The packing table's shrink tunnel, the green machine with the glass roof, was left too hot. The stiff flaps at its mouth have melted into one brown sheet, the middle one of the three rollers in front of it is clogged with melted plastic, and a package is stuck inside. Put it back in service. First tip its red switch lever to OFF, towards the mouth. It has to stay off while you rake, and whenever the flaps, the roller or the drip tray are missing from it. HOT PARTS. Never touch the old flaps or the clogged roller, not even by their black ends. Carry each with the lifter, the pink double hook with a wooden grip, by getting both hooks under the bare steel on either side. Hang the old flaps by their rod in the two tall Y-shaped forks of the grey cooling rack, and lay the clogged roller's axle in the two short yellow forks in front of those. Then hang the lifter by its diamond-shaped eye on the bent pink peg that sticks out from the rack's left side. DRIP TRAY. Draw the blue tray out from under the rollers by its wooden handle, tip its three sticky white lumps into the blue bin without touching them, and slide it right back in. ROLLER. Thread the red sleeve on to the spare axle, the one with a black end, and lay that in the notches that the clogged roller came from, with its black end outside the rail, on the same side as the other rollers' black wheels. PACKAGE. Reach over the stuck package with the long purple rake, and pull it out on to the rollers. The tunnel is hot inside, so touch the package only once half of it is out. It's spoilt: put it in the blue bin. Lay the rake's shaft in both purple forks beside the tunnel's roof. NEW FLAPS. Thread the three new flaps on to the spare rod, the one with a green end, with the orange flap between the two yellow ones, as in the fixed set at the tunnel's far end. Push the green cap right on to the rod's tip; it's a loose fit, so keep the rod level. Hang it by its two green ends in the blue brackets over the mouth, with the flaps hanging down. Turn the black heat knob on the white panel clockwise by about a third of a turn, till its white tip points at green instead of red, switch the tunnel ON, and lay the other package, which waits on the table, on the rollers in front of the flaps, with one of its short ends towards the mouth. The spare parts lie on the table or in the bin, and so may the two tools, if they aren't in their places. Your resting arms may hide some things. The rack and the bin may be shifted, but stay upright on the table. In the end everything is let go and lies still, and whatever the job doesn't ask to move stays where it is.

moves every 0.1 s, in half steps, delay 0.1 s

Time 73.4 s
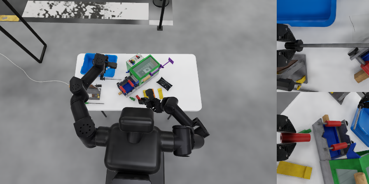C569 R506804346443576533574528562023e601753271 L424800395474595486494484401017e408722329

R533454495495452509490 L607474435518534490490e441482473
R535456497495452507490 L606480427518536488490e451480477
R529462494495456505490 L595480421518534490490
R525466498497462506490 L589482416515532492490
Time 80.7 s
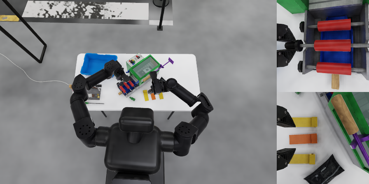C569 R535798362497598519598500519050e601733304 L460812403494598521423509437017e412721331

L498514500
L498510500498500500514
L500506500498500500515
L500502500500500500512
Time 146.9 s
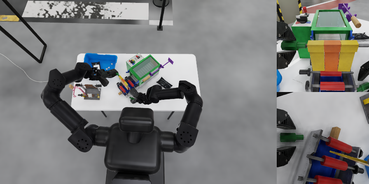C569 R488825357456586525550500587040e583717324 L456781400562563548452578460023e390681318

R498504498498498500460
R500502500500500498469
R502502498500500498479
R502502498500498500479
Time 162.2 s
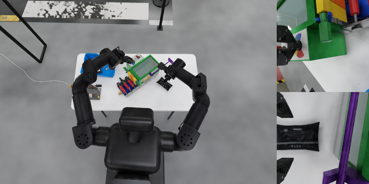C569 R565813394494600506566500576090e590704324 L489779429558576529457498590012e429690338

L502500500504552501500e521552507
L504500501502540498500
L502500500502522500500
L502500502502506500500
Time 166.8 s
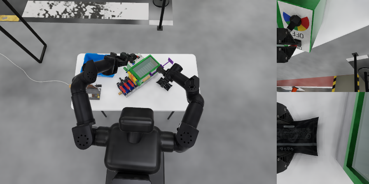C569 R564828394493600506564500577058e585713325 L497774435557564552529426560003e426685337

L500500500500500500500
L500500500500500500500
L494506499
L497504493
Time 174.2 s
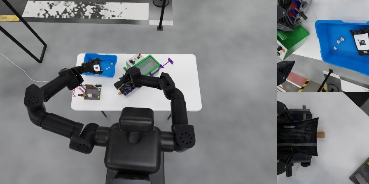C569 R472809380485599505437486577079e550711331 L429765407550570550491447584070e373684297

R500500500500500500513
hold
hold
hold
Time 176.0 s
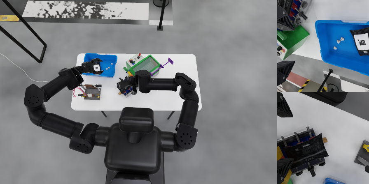C569 R489786364477597511478483596092e577709328 L429765407550570550491447584070e373684297

R573446446497552520500
R581458457495552519500
R586466464495552519500
R606464483497560520500e593498443
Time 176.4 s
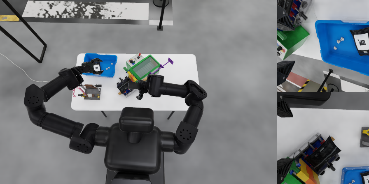C569 R502779356471594518510485598092e592718319 L429765407550570550491447584070e373684297

R629464489495570521500e617494420
R645466493495578521500e635480397
R656470499493580521500e637468379
R648480500493572517500e618462374
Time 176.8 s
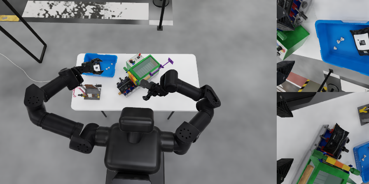C569 R524773354468590528552492585092e609715306 L429765407550570550491447584070e373684297

R621488500496558514500
R584494494496540512500
R569494498499532508500
R535498497499518504500
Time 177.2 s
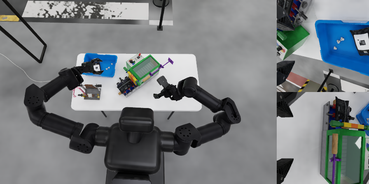C569 R543770354470588537577500564092e624709287 L429765407550570550491447584070e373684297

R512500498
hold
hold
hold
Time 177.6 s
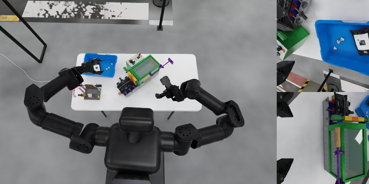C569 R545770354472588537579500561092e625707284 L429765407550570550491447584070e373684297

hold
hold
hold
hold
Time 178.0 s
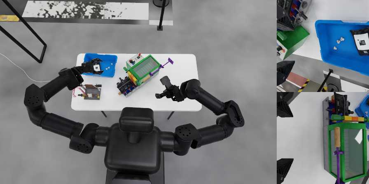C569 R545770354472588537579500561092e625707284 L429765407550570550491447584070e373684297

hold
hold
hold
hold
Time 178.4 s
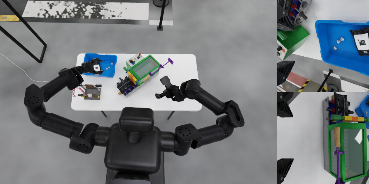C569 R545770354472588537579500561092e625707284 L429765407550570550491447584070e373684297

hold
hold
hold
hold
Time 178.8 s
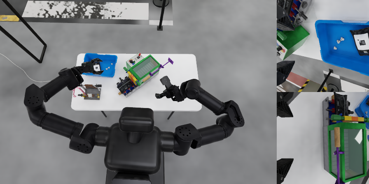C569 R545770354472588537579500561092e625707284 L429765407550570550491447584070e373684297

done
